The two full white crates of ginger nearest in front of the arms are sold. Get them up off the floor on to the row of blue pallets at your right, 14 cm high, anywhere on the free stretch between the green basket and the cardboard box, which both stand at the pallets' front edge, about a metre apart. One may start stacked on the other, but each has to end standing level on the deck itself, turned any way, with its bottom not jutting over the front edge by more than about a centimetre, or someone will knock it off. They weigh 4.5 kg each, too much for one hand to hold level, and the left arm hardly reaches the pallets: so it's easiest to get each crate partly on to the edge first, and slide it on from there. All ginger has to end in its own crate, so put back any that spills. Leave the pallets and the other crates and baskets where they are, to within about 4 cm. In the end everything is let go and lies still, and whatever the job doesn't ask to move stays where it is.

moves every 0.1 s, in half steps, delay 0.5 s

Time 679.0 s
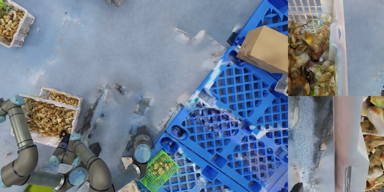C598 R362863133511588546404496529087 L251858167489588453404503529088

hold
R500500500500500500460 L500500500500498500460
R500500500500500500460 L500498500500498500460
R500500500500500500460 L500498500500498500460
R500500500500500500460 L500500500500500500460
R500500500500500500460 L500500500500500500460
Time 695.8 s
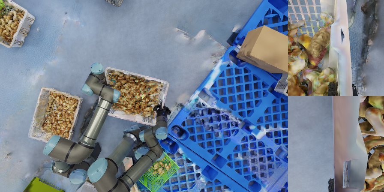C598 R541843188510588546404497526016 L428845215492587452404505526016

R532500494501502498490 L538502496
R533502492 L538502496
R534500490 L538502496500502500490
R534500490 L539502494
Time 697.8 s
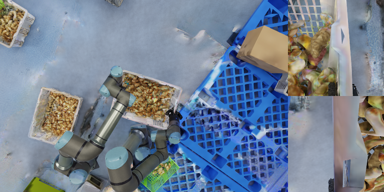C598 R564849177513588545405497532016 L453851211488587453405504531017

R511496498 L516498499501502498490
R511496498 L517496497
R510496500 L514496498
R509496501 L512496497
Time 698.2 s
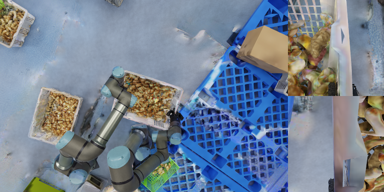C598 R566849176513588545406497533016 L456851211488588453405505532017

R509496501 L512496497
R510496500 L512496497
R508496499501502498490 L512496497
R508496499 L512496497
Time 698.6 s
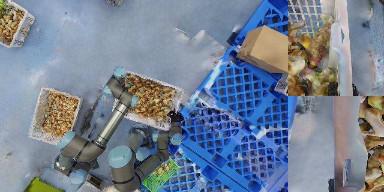C598 R567850175513588545406497533016 L457852210488588453406505533017

R507496500 L511496498
R507496500 L511496498498502499490
R507496500 L511496498
R510496500 L512496497
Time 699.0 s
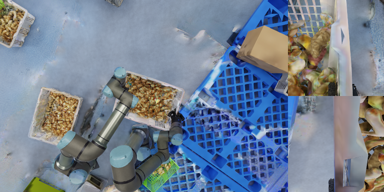C598 R568850174513588545406497533016 L458852210488588454406505533017

R510496500 L512496497
R510496500 L512496497
R506496502 L511496498
R505496504 L508494499
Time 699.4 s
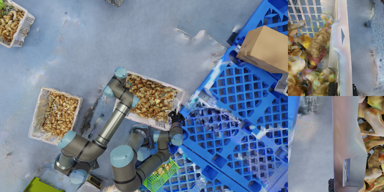C598 R569850174514588545406497534016 L459852210488588453406505533017

R505496504 L506494499
R505494504 L506494499
R503494502 L506494499
R503494502 L506494499
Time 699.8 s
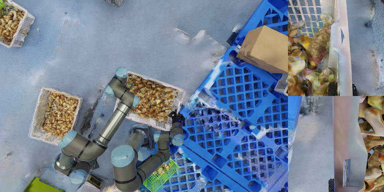C598 R570850173514588545406497534016 L460853210488587453406505534017

R503496502 L506494499
R502496504 L506494499
R502496504 L506494499
R503494502 L506494499
R503496502 L506494499
R506496502 L508494499
R509498501 L512496497
R514498495 L518496496
R518498493502502497490 L524498495501502498490
R524500488 L529500494
R527502487501504498490 L532502494501504498490
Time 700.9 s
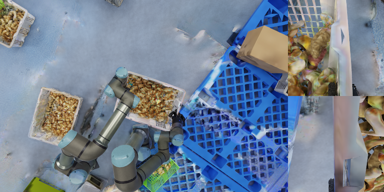C598 R570850173514588545406497534016 L460853210488587453406505534016

R521500488 L526500494
R521500488 L528498493
R523500485500502497490 L529500491500504500490
R526502485 L531500491
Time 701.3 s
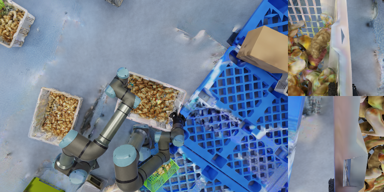C598 R572851172514588545406497535016 L462853209488587453406505534016

R526500485 L532500494
R526502485501502498490 L531500491501502498490
R529502481 L534502490501504498490
R521500488 L525500493
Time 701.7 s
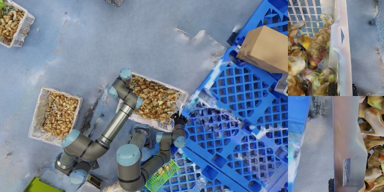C598 R575852169515588545407497537016 L466854208487588453407505536016

R522500487502502497490 L526498492
R522500487 L528498493500502500490
R528502478502504497490 L535502489500504500490
R526500482500504497490 L531502491
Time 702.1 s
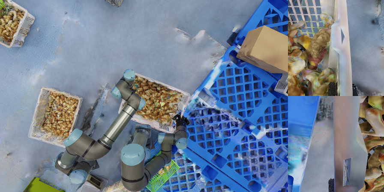C598 R578853166516588544407498538016 L470855207486587454407505537017

R526502482 L531500488501504498490
R526502482500504497490 L533500489
R527502477 L535500489500504497490
R527502477501504498490 L535500489498504499490
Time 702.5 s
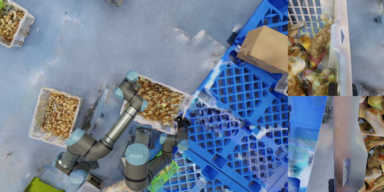C598 R582854162517588545408498540016 L475857205485588454408505539017

R523500482 L531498491
R523500482 L530500490500504500490
R523500482501502498490 L530500490
R527502477501504498490 L534500488501504498490
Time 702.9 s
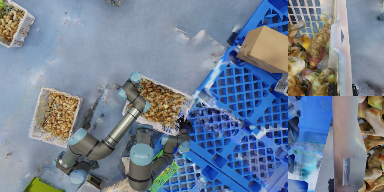C598 R586855158518588544409498542016 L480858204484588455409505541017

R525502479 L534500488501504498490
R527500477500504497490 L535500486
R523500482 L528498488500504500490
R520500483 L527498490
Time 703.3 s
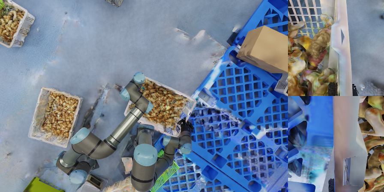C598 R590856155519588543410498543016 L484859202483587454410505543016

R523500479501504498490 L530498490501504498490
R525500476 L534500488501504498490
R525502476501504498490 L535500486501504498490
R525502476500504497490 L535500486500504500490
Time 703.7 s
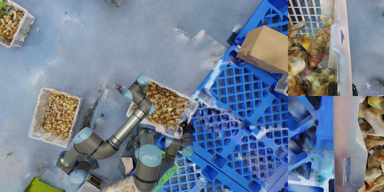C598 R593857151520588543411498545016 L489860200482588455411505545017

R523502479 L531498488
R523502479 L531498488498504499490
R524502478501502498490 L531500485500504497490
R523504475 L533502485500506497490
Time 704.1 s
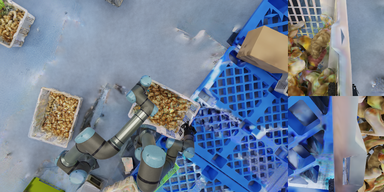C598 R597858146521588543412498548016 L493861198481588456412505547017

R523502475501504498490 L533502485
R521502478 L531500488
R523502479500504497490 L529500487500504500490
R524504478500504497490 L532500486
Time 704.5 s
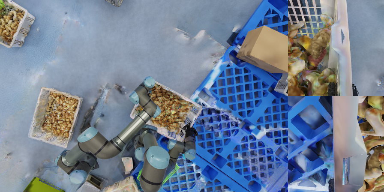C598 R600859142522588542413498550016 L498862197480587456413505549017

R523504475 L533502485500506500490
R522504477501504498490 L531502485
R521504478 L531502485
R521504481501504498490 L531500485501504498490
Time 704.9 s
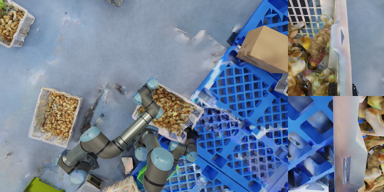C598 R603860138523588542414498551016 L503863194480588456414506551016

R524502478 L532500484
R519500484 L525498489
R515500486 L523498489
R515500486500502500490 L521498491500502500490
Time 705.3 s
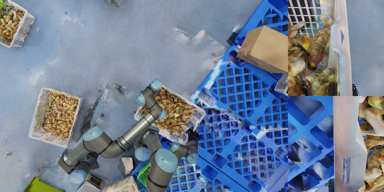C598 R607862133524588541416498554016 L507865192478587457416505553017

R517502483 L524498488
R515500486 L521498491
R513500489500502497490 L519496491501502498490
R513500489 L519496491
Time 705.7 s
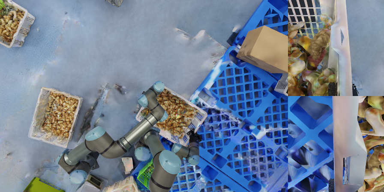C598 R610863130525588541416498555016 L511866190478588457416505555017

R513500489 L519496491
R511500491 L517496490498502499490
R510498493 L515496493
R509498494 L513494492
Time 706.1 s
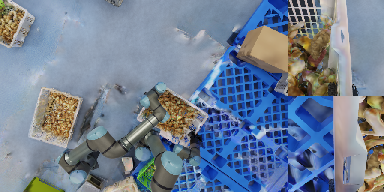C598 R612864127525588540417498556016 L514867189477587457417505556017

R509498494501502498490 L513494492
R510498493 L515494493
R510498493 L515494493
R511496495 L513494492501502498490
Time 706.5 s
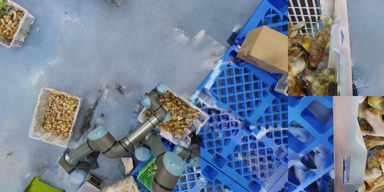C598 R613864125526588540418498557016 L516867188477588458418505556017

R510498497 L512496494
R507496498 L511496495
R506498499 L510494497
R506496499 L508496496
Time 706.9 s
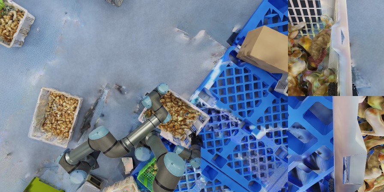C598 R614865124526588540418498557016 L517867187477587457418505557016

R506496499500500497490 L508498496
R504496501 L508498496500500497490
R504496501 L508500496
R504496501498500496490 L505500496
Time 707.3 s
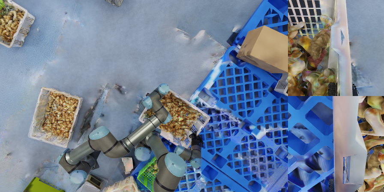C598 R615865123526588540418498558016 L518868187476588458418505557017

R503496502 L505498496
R503496502 L505498496497500498490
R503496502 L507498498
R503496502 L507498498
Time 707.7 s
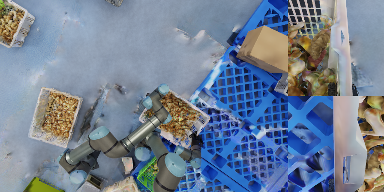C598 R615865123526588540418499558016 L518868187477588458418506557017

R503496502 L507498498
R503496502 L507496498
R503496502 L507494498
R503496502 L507492498
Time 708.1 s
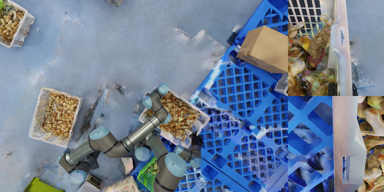C598 R615865123527588539418500558016 L518869187477587457418507557017

R503496502 L507492498
R503496502 L507492498
R503496502 L507494498
R503496502 L507494498
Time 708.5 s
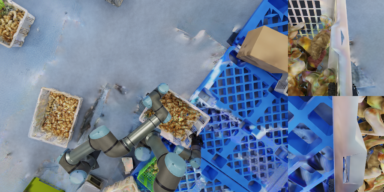C598 R615865123527588539418500558016 L518870187477587457418507557017

R503496502 L507492498
R503496502 L507494498
R503496502 L507496498
R503496502 L507498498500500497490
R503496502 L507500498
R503496502 L507500498
R503496502 L507496498
R503496502 L507496498
R503496502 L505494496
R503496502 L507494498
R503496502 L507494498
R503496502 L506490499
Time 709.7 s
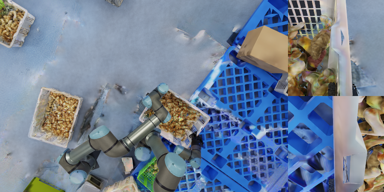C598 R615865123527588539418500558016 L519871187478587457418508557017

R503496502 L506492499
R503496502 L506492499
R503496502 L507494498500500497490
R503496502 L507496498
R503496502 L507498498
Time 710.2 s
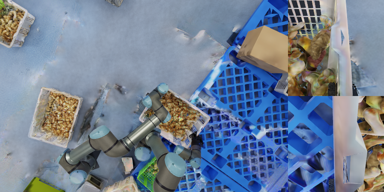C598 R615865123527588539418500558016 L519871186478587456418508557017

R503496502 L507496498
R503496502 L507498498500500497490
R503496502 L507496498
R503496502 L507496498
R502496501 L505494496
R502496501 L505494496
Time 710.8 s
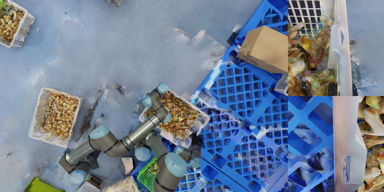C598 R615865123527588539418500558016 L519872186478587456418508557017

R502496501 L505494496
R504498501 L507492498
R504498501 L507492498
R504498501 L507492498
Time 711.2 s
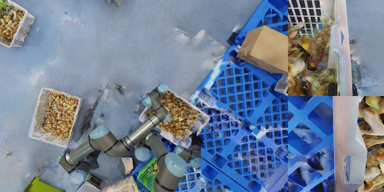C598 R615865123527588539418500558016 L519872187479587456419509557017

R502496501 L507492498
R502496501 L507494498
R502496501 L507496498500500497490
R503496502 L507498498
R503496502 L507500498
R504496501 L505496496
R504496501 L507494498
R504496501 L505494496
R503496502 L507492498
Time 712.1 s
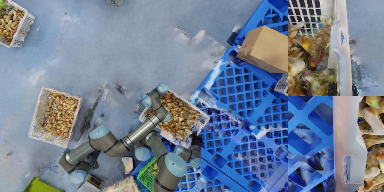C598 R615865123527588539418500558016 L519873186479587456419509557017

R503496502 L507492498
R503496502 L506492499
R503496502 L507492498
R503496502 L507492498
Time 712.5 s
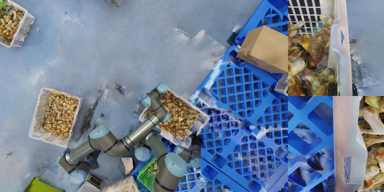C598 R615865123527588539418500558015 L519873186479587456419510557017

R503496502 L507494498
R503496502 L507496498500500497490
R503496502 L507498498
R503496502 L507500498
R503496500 L507498498
R503496500 L507498498
R503496500 L505498496
R504498501 L505496496
R503498502 L505494496
R503498500 L507492498
L507492498
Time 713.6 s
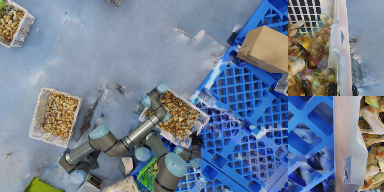C598 R615865123527588539418500558015 L519874187480587456419510557017

L507492498
L504494498
L504494498
L504496498500500497490
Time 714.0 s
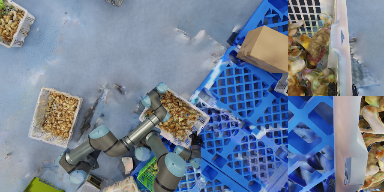C598 R615865123527588539418500558015 L519874186480587456419510557017

L506496499
L506498499
L506496499500500497490
L506496499
L506496499
L504494498
L504494498
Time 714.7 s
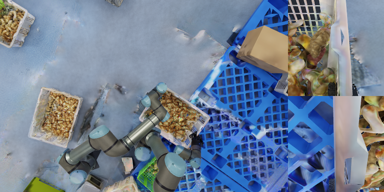C598 R615864123528588539418500558015 L519875186480587455419511557017

L504494498
L504494498
L506492499
L506494499
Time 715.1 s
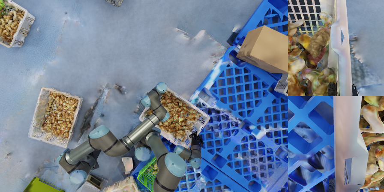C598 R615864123528588539418500558015 L519875186481587455419512557017

L506492499
L504496498
L504496498
L504498498
L504498498
L506500499498500499490
L506502499
L504500498
L502498497
L504498498
L503496500
L503494500
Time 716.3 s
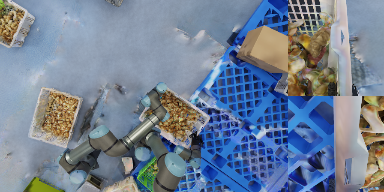C598 R615864123528588539418500558015 L519876186481587455419512557017

L503496500
L503494500
L503494500
L503494500
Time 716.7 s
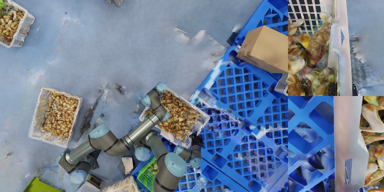C598 R615864123528588539418500558015 L519876186481587454419513557017

L503496500500500497490
L503498500
L504500498
L504502498
L504502498
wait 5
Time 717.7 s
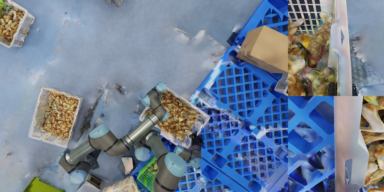C598 R615864123528588539418500558015 L519877186482587454419513557017

hold
hold
hold
L504502498498500499490
L504504498
L504506498
L504506498500500497490
L504506498
L502504497
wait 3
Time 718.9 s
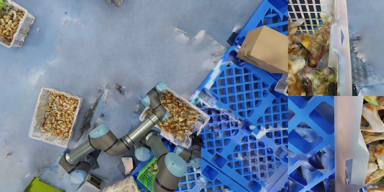C598 R615864123528588539418500558015 L520877186483587454419514557016

hold
hold
hold
L502502497498500499532
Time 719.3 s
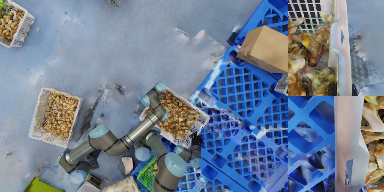C598 R615864123528588539418500558015 L520877186483587454419515557016

L502502497498500499532
L502502497498500499532
L499502502499500502523
L499502502499500502510
hold
L497506498
hold
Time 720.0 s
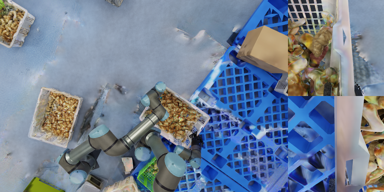C598 R615864123528588539418500558015 L520877186484587453419516557032

hold
hold
hold
hold
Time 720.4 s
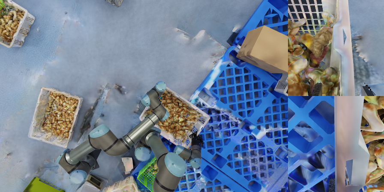C598 R615864123528588539418500558015 L520877186484587453419515557048

L500494500
L499486502
L499476502
R501502498 L500466503
L503468502
R502500497 L502468501
R502500497 L502468501
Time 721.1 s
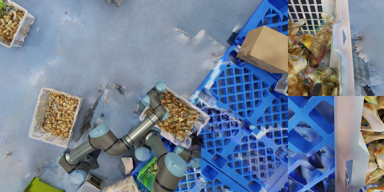C598 R615864123528588539418500557015 L520877186483587453419515557048

R502500497 L502470501
R506500495 L500472503
R508500493 L498468503
R509500492497500498490 L494462505
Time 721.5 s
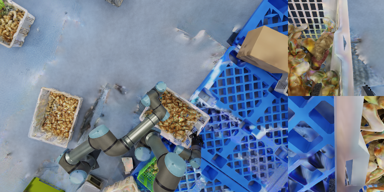C598 R615864123528588539418500557015 L520873186483586453419515557048

R510498493 L490464507
R511498491 L486468509
R511496491 L483470513
R511496491 L487478508
